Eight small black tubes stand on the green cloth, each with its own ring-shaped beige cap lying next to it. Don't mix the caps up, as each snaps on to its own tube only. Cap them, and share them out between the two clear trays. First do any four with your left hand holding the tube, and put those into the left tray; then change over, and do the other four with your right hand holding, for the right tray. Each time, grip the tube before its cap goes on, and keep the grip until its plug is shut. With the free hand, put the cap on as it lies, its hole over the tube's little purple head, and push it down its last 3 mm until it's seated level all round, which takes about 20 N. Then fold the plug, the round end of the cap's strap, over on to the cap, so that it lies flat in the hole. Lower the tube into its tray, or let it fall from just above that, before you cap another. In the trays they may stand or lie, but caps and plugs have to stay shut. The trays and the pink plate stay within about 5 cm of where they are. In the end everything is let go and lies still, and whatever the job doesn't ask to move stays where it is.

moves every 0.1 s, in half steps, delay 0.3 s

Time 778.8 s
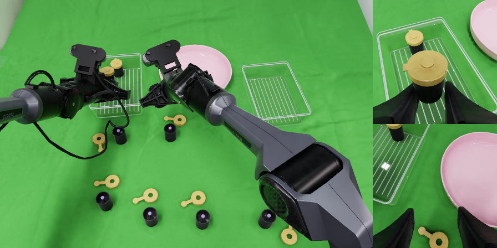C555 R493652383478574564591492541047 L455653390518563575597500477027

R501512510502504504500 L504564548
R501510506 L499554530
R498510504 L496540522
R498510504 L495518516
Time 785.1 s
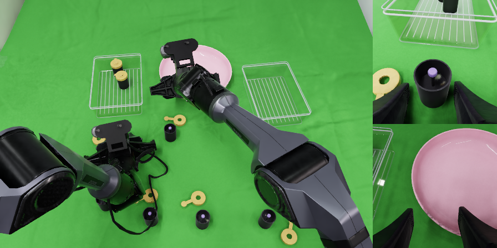C555 R499656392483571568597499525048 L460672360476549584596501527046

L501510494496500500482
L501510494496500500487
L501496492496502500487
L501482492496502500487
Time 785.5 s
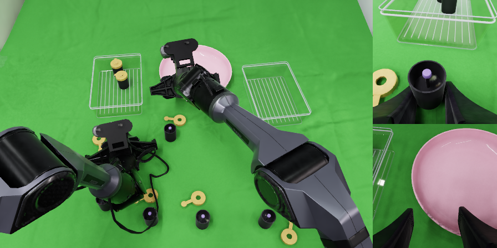C555 R499656392483571568597499525048 L461672361477549584596500527027

L501448488498502500490
L501414484500504500490
L482396502511506505490
L465396517515510509490
R483500491500496500500 L432412546523516514490
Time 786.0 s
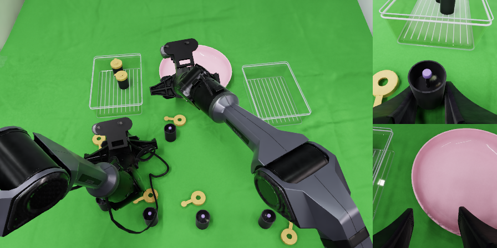C555 R499656392483571568597499525048 L461671360477551583597501526027

R466500483500494500500 L406422569528520520490
R426498457500486502500 L398434570530526521490
R388498434500478502500 L401438563530530519490
R363498412500472502500 L411448542526534516490
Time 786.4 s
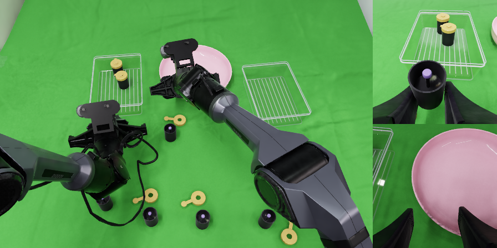C555 R499656392483571568597499525048 L455655364481543588598503520026

R354496401500468502500 L420458525521536514490
R358496392500468502500 L430472502515540511490
R363494388500468502500 L438480486511542507490
R378504397500472502500 L450492462504542502490
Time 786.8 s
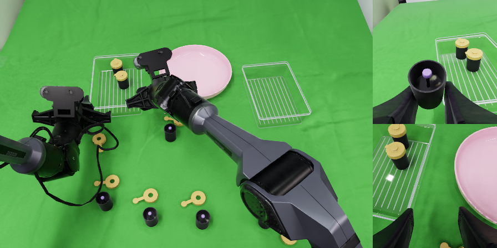C555 R482656382475571566593499536048 L437649374492531595599512505026

R389512406500474502500 L459500447500544500490
R418536441500482502500 L472508430494544497490
R442556475500488502500 L481512419491542493490
R463556495500494502500 L493506428493534493490
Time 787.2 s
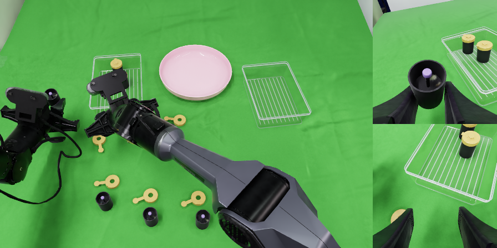C555 R460656365464571560586499551048 L424650372511530595597515484026

R483546508 L501500444495524492490
R491522507 L509490467499514494490
R492502505 L509484485504508496490
R492490505 L507482493506504495490
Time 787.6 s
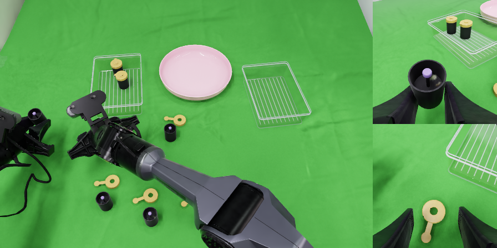C555 R450665359461572557582499557048 L418654360530536588593510464026

R492488505 L508482497506502497490
R494490505 L506482497
R496494502 L506484497
R496496502 L504486500
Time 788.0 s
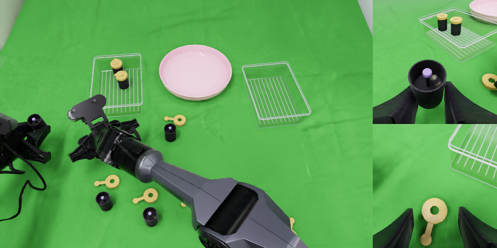C555 R450667359461572557582499557048 L419655358535537586591509459026

L502490500
L502494500
hold
hold
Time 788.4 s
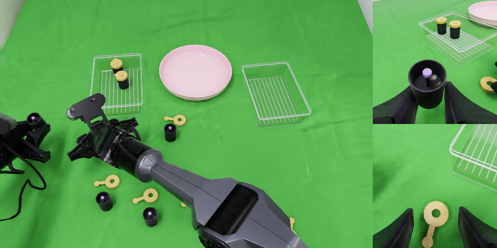C555 R449667359460571558582500557048 L420653358536535587591509459026

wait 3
R498506502
R498510504
R497520506
R497528506
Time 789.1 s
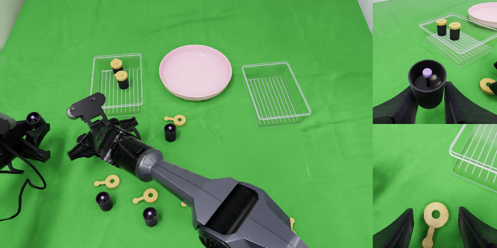C555 R449666360459571558582500558048 L420652358536535587591509459026

R498532504498502498500
R502534502
R504532498496502496500
R506530497496502496500
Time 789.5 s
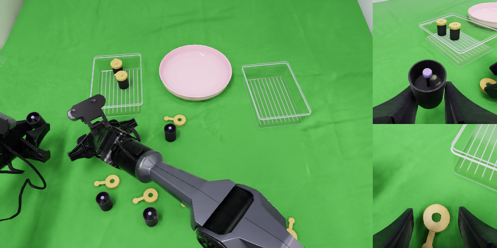C555 R448669361459571558582500558048 L420652358536535587591509459027

R506520497
R508524497
R508524497496502496470
R508522495495502494470
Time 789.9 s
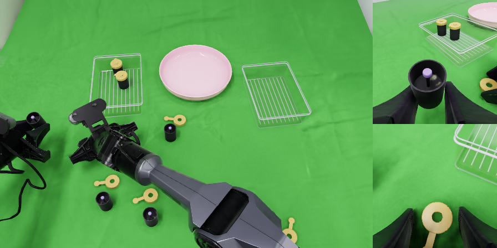C555 R448673361459571558582500558048 L420652358536535587591509459027

R508522495495502494484
R507524491495500494488
R509510489495500494488
R509498489496502496488
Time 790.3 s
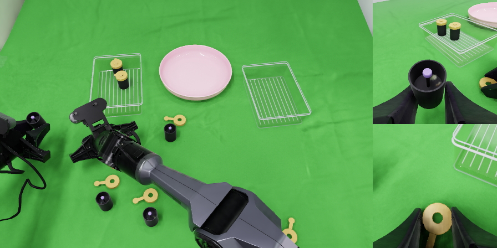C555 R448673362459571558582501557031 L420652358536535587591509459027

R513464485 L516502501500504500490
R512432483498500498490 L532502499500510500490
R530410481499496492490 L574502495500520500490
R545396482499490488490 L610502492500530498490
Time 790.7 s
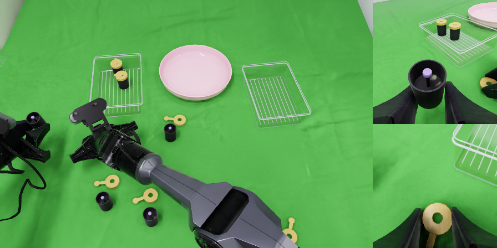C555 R448673361460571557582500557031 L420652358536535587591509459027

R578416477494476476490 L641502483500540498490
R610440476489466465490 L652500476500542498490
R631462464484456461490 L657500464500544500490
R638470449482448461490 L657500456500546500490
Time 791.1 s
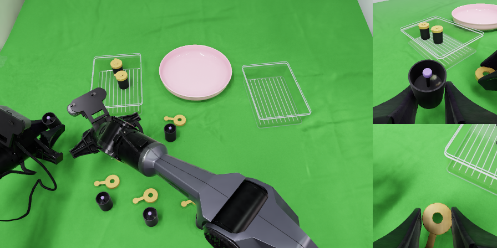C555 R453661358461574555579497561031 L432652357545535582586508450027

R630468430483440471490 L652500444500544500490
R621462417484436479490 L649500436500544500490
R610456404487434489490 L644500427500546500490
R601454394488432497490 L637500419500544500490
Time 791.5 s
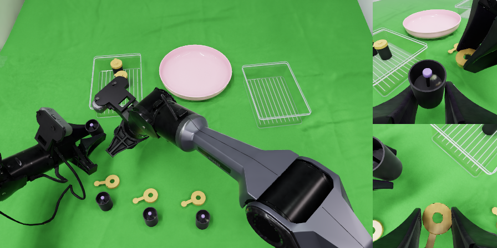C555 R474654352465586538560489579031 L457652351564534569571508430027

R588450386495430507490 L632500410500544500490
R580446382497430514490 L630500402500544500490
R558452388504438520490 L616500401500542500490
R541458396506444524490 L602500402500540500490
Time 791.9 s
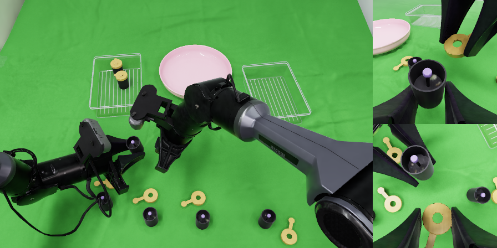C555 R492647338460590517527494596031 L480652339579534550551507414027

R511480421506460522490 L574500425502530500490
R491496441503474516490 L553500445502522500490
R482506461501488510490 L529500469502512500490
R482506476498494504490 L517500486502508500490
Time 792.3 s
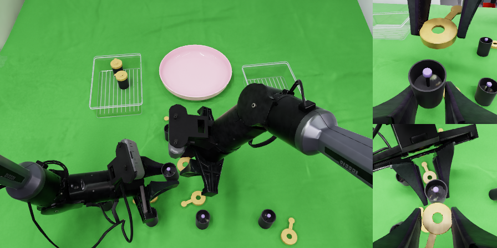C555 R502639322447584504495492600031 L499652323589534531530507405027

R487502485 L510500495
R491500489 L508500497
R495500490 L506500497
R495500492 L506500497
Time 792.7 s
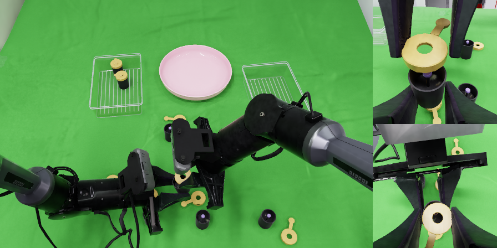C555 R500640317442582500488491599031 L503652318591534525524506403027

R495500492 L506500499
R495500492 L506500499
R497500492 L504502500
R497500494 L502504498
R500500496
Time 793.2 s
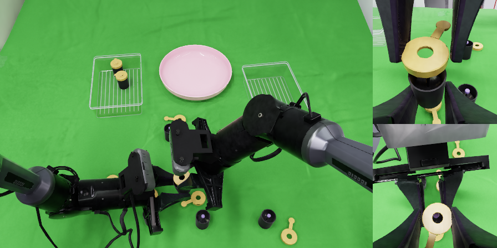C555 R500640317442582500487491599031 L504652318591534524523507403027

hold
hold
hold
hold
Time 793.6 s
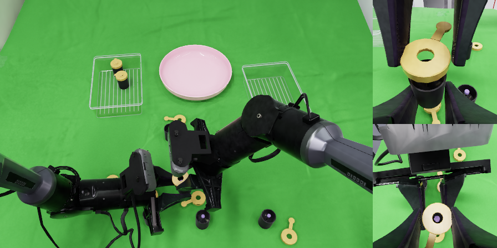C555 R499640316442581499487491599031 L504652318591534524523507403027

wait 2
R500504500
R498508500
R498516502
R500522504
R500522504
R502522504
R514540499497498492490 L504478504503500492490
R524560494495496486490 L511458505507500483490
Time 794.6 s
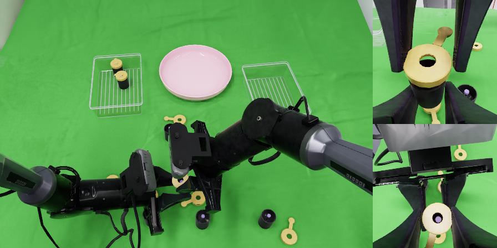C555 R499641316441581499487492599031 L504652318591534524523507403027

R533576487490496483490 L515438507510502477490
R540588480486494479490 L519418508513502471490
R538580480486494479490 L517418509513502471490
R535572483488496481490 L517418509513502471490
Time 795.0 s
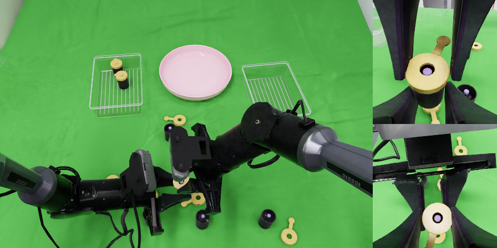C555 R499644316442582500487491599031 L504652318591534524523507403027

R533566483488496483490 L517418511513500471490
R533566483488496483490 L517418511514500473490
R521542490493496489490 L511440507510500481490
R508518495496498496490 L507464505505500489490
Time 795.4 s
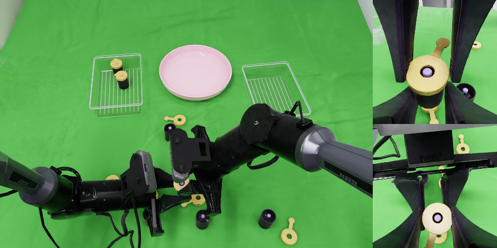C555 R500645316443582499487492599031 L504653318591534523522506403027

R502504498498500500490 L502484504502500496490
R492486501500500504490 L496500502500498502490
R494488503502500504516 L496498502
R496492502500500502516
R498492502500500502517
R500490502502500500507 L496506500
R512490503 L496510502
R526490502 L496510500
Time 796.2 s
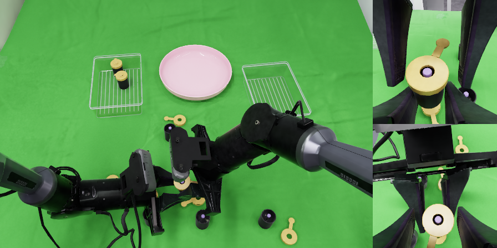C555 R499644316442581499487492599047 L505651318592532524523507403027

R540496500 L496510500
R554502497 L496508500
R556510497498498500490 L498508500
R554516497498498500490 L498506500
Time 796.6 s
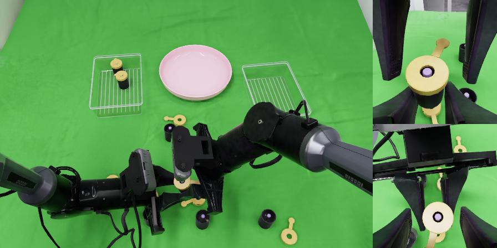C555 R500643316442581500488491599052 L505651318592532524523507403027

R546516498500496500481
R536512497500496500485
R522506496500496502475
R510500497500498502481
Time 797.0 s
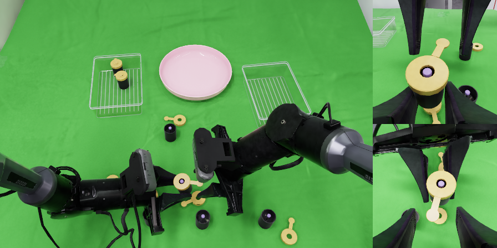C555 R510646317442582500488491599039 L504652318591533524523507403027

R504498496498498502482
R502496498498498500490
R502496498
R504496498
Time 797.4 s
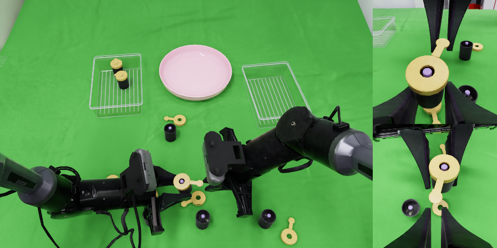C555 R513647316442581500487491599005 L504652318591533524523507403027

R504496500
hold
hold
hold
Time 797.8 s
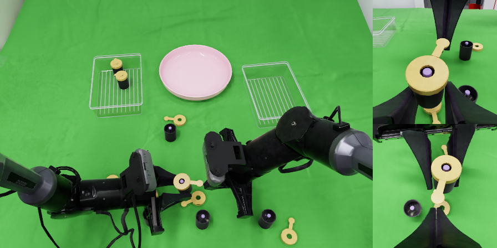C555 R513647316442581499487491599000 L504652318591533524523507403027

hold
hold
hold
hold
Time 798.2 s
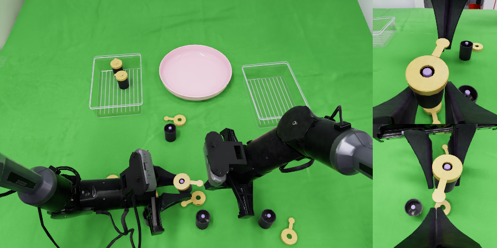C555 R513647316442581499487492599000 L504652318591533524523507403027

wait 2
R494496499
R490494499
R484484497
R480476496
R475470492
R473468492
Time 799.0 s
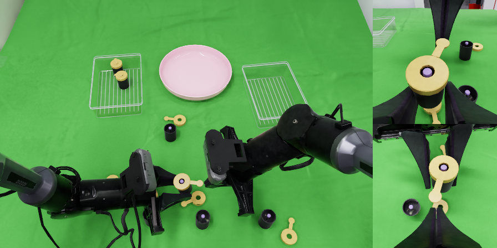C555 R513646317442581500487491599000 L504652318591533524523507403027

R469472493
R467476495
R461486495
R458492498
